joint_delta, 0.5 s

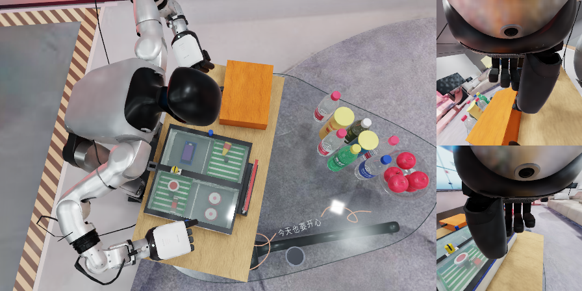R joints 21 -45 -67 4 -35 -72 -4, 120 -272 322, 1 25 -97, 88 46 13, 35, tips 6 87 208, -10 172 200, -14 78 131, -32 79 122, -52 87 116. L joints 35 72 8 -1 82 14 82, 101 238 304, 19 -9 -98, -20 97 -12, 44, tips -55 -87 193, -71 -181 185, -50 -79 119, -66 -79 108, -83 -83 96. Camera 234 -315 1457, -4 27 -96, 99 16 0

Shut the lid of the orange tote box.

R500500499501502500500502t500501500l500500500 L492474524501519480500508i500500500m500500500r500500500l500500500
